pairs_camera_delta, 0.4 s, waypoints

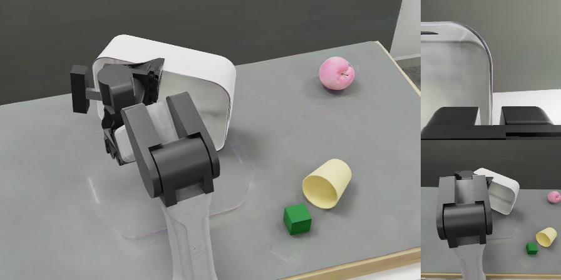R -95 -147 1236, 9 -67 73, 9 -73 -68, 1. Camera 971, 0 -72 -70

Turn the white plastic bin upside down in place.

position x=-7 y=+15 z=+13 rotation rx=+7.4 ry=-3.6 rz=-11.2 grip=-1
